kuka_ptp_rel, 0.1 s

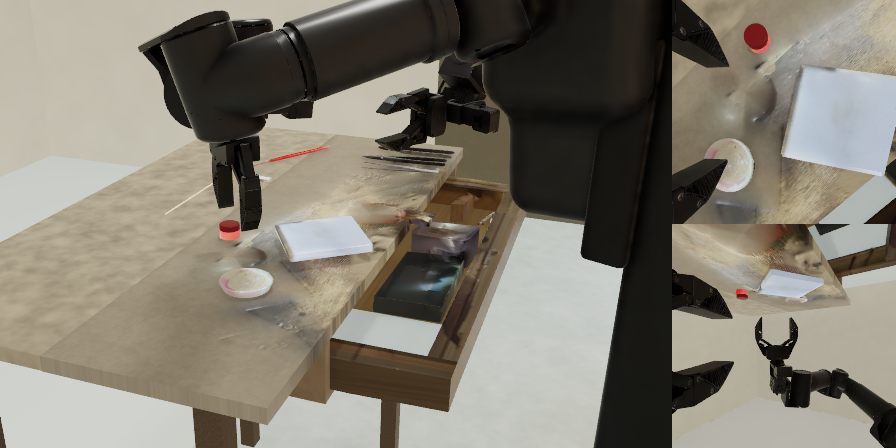R joints -56 -62 76 -79 60 -57 -49, 388 -132 159, 9 100 0, 0 0 100, 52. L joints -67 61 -79 -121 -15 37 -83, 402 231 69, 1 0 -100, -92 39 -1, 101. Camera -451 999 542, 60 -71 -38, -76 -65 1

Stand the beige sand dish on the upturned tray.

R: GRIP(52.4)
L: PTP_REL {A1 0.73, A2 2.44, A3 -0.04, A4 -1.81, A5 0.07, A6 -1.25, A7 0.87}
L: GRIP(100.2)
